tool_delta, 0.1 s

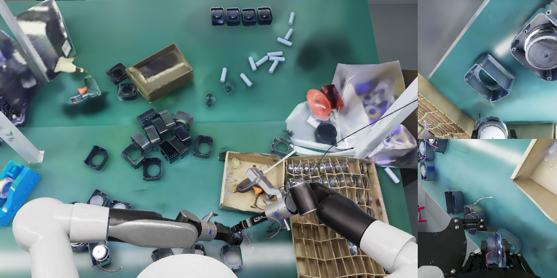R 113 1153 235, -64 75 -15, 69 65 32, 26. L 95 1164 217, 56 82 9, -66 38 65, 51. Camera 1269, 2 90 43, 100 -2 0

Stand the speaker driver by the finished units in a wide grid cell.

R501503500500500500485 L502499495500500500499
